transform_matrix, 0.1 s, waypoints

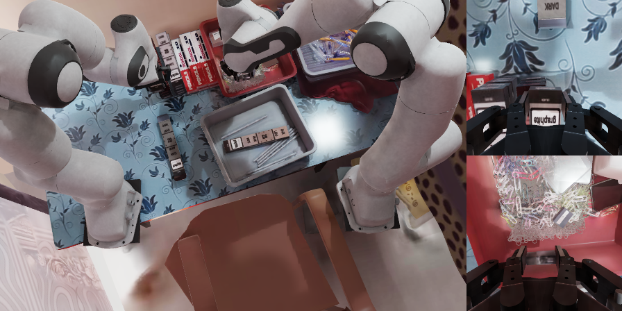R 382 -35 92, -11 -11 -99, 18 -98 9, 36. L 370 260 73, 0 -5 -100, -22 97 -5, 38. Camera -262 28 1201, 31 -1 -95, -6 -100 -1
right matrix: 0.977 0.181 -0.114 0.382 0.169 -0.979 -0.110 -0.035 -0.132 0.088 -0.987 0.092; gripper: 0.036
left matrix: -0.976 -0.218 -0.004 0.370 -0.217 0.975 -0.050 0.260 0.015 -0.048 -0.999 0.073; gripper: 0.038

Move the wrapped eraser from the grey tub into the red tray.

right matrix: 0.983 0.168 -0.077 0.405 0.161 -0.983 -0.090 -0.026 -0.091 0.076 -0.993 0.060; gripper: 0.000
left matrix: -0.977 -0.212 0.000 0.370 -0.212 0.976 -0.052 0.259 0.011 -0.051 -0.999 0.073; gripper: 0.000
